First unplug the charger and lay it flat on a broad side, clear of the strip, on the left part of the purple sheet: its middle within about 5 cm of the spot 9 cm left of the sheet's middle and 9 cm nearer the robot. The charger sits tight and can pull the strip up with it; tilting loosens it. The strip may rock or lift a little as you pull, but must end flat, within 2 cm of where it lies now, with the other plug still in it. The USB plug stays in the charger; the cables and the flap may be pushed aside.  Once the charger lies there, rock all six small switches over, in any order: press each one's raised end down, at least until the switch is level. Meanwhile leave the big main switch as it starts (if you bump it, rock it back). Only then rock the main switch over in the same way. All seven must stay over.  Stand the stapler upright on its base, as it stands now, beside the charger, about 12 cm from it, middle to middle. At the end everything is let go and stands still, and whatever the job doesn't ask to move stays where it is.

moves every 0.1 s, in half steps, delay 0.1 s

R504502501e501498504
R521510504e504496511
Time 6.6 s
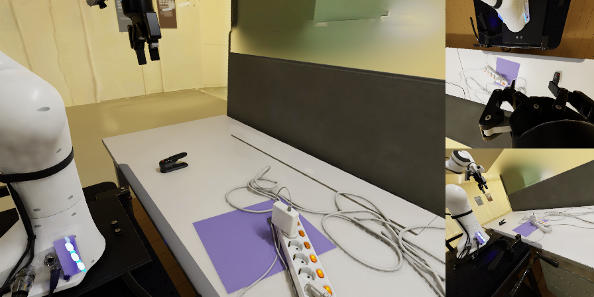C525 R451524424513598484441520578088e379457336

R544520507502502498500e509490525
R569532509501502496500e514484538
R585540508501500494500e520482547
R599550505501500494500e527480556
R612558500501500494500e539476562
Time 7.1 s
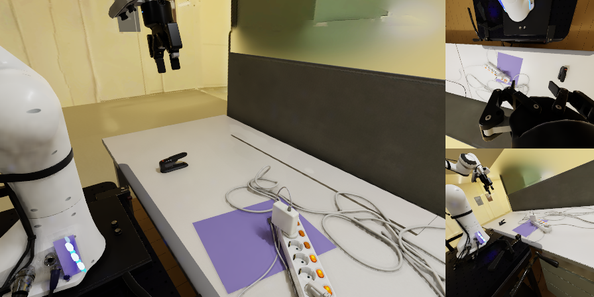C525 R469532426516598485443522579088e383454345

R621568492501500494500e547476564
R627574483501500494500e558478564
R627582473503498493500e565480560
R625586463505496493500e576484554
R617592454505494495500e582488545
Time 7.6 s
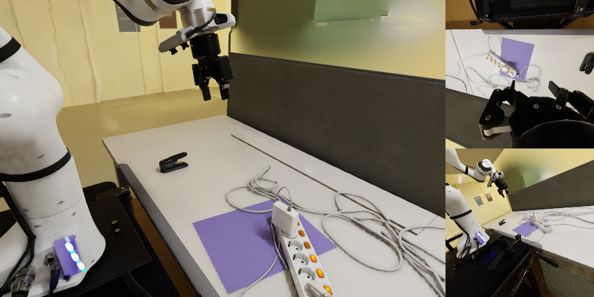C525 R502552420521597487444523579088e399449359

R610596448507494495500e593492537
R601596443509494496500e601496527
R586596440511494496500e600500513
R570592441513494495500e600506500
R558588444515494493500e597510487
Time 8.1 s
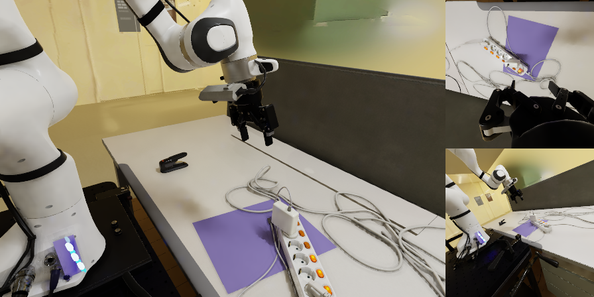C525 R526577404525597497440518578088e423448364

R546580446517494493500e593514475
R535570450519494492500e586518469
R526560456521496492500e579520456
R520552459523498491500e575524444
R514546467525498491500e568526444
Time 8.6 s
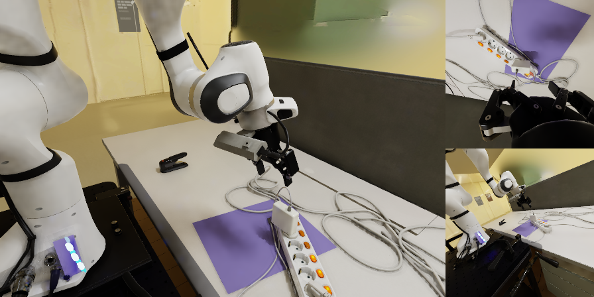C525 R534595391531594514439508579088e444453357

R508530478520498490500e551524451
R504518481516500491500e537520458
R503514483515502491500e531520459
R505510485513502491500e525518460
R500506492509500494500e517514472
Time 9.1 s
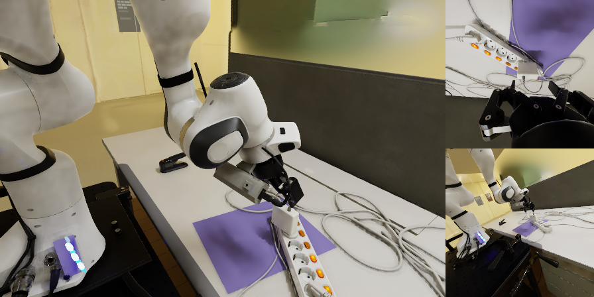C525 R536600386539588528440501580088e455458345

R500502498505500497500e509508486
R503500495e503504493
hold
hold
hold
